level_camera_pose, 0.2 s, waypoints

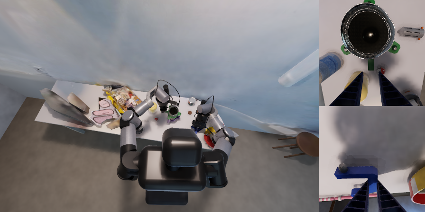R 328 1245 291, -11 92 -38, 95 -1 -30, 16. L 38 1091 446, 19 98 -3, -14 0 -99, 31. Camera 1270, -1 92 40, 100 1 0
R582811323489592462595499470016 L510773361519598497486500401031

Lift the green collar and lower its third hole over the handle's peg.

R578798326505600492594492467000 L509773362518598497486499401032
